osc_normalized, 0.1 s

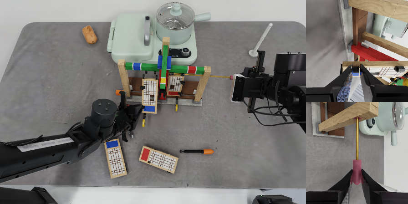R 379 -264 179, 69 21 -69, 71 -5 70, 14. L 316 50 91, 68 -54 -49, 57 -3 82, 10. Camera -2 -1 702, 49 1 -87, 1 -100 0

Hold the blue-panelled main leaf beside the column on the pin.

[0.000, 0.000, 0.000, 0.000, 0.000, 0.000, 1.00, 0.015, 0.000, 0.001, 0.000, 0.000, 0.000, 1.00]
